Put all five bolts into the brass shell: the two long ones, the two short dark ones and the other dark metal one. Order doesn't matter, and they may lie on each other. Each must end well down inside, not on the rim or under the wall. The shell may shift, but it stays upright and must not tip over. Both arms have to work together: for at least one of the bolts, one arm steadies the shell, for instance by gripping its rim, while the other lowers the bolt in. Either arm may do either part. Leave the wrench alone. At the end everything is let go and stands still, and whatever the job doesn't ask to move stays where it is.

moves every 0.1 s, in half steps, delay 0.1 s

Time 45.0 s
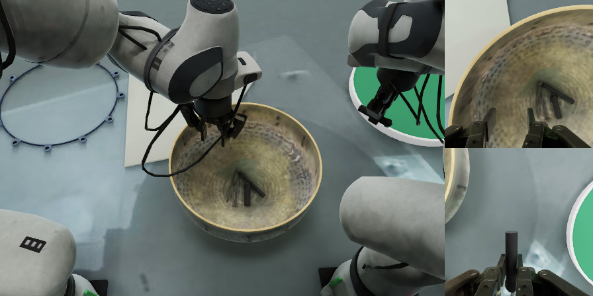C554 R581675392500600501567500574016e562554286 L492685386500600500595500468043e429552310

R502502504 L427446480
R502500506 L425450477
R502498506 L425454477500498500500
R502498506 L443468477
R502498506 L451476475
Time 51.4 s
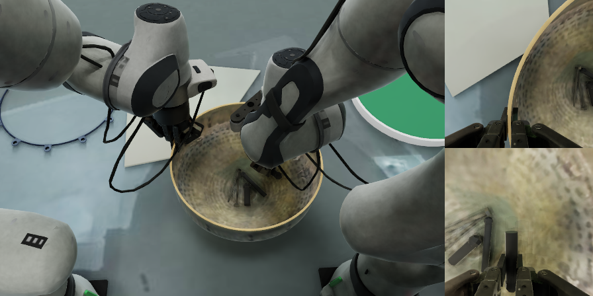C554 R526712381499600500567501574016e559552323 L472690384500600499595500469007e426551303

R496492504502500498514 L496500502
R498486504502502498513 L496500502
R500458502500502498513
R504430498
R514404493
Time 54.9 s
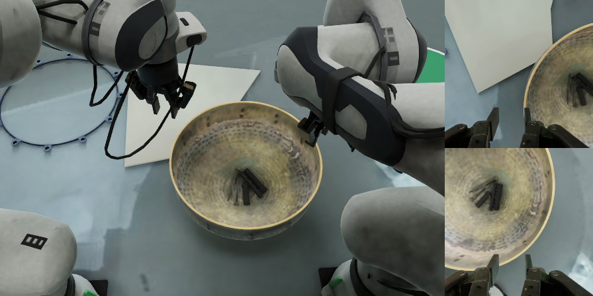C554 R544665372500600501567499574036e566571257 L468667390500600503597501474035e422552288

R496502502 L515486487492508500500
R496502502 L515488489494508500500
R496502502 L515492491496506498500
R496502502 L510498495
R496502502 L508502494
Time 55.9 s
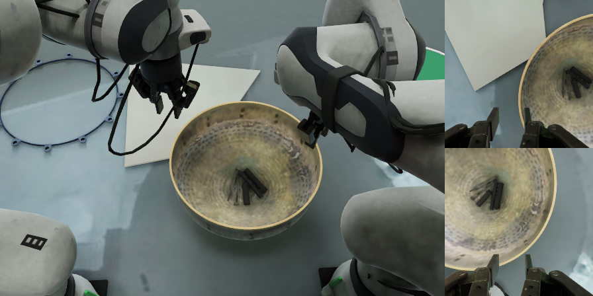C554 R544666372500600499567500574036e566570257 L471665388500600500595500470035e422552288

R498498504
hold
hold
hold
hold
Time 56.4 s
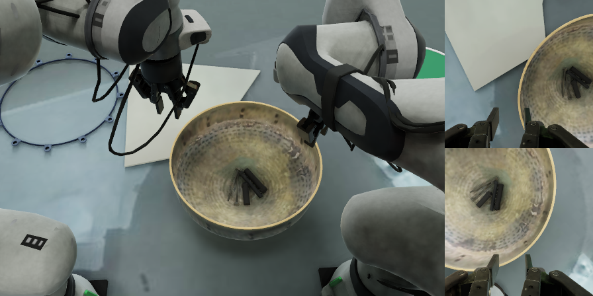C554 R544665372500600500567500574036e566570258 L471665388500600500595500470035e422552288

hold
hold
hold
hold
hold
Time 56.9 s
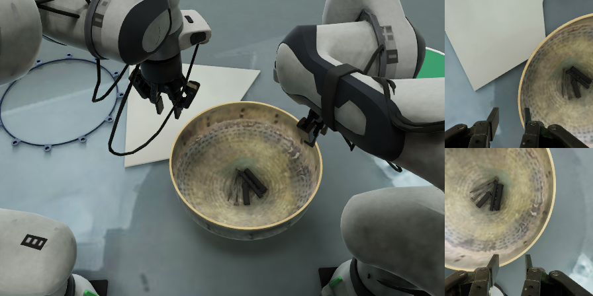C554 R544665372500600500567500574036e566570258 L470665388500600500595500470035e422552288

hold
hold
hold
hold
hold
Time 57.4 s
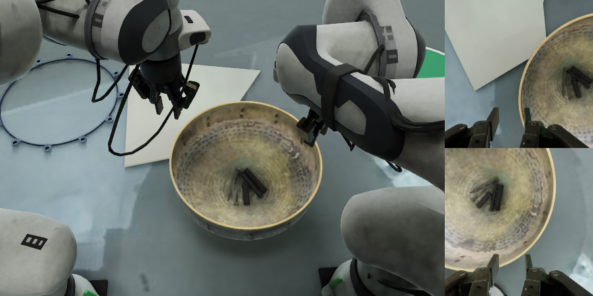C554 R544665372500600500567500574036e566570258 L470665388500600500595500470035e422552288

done
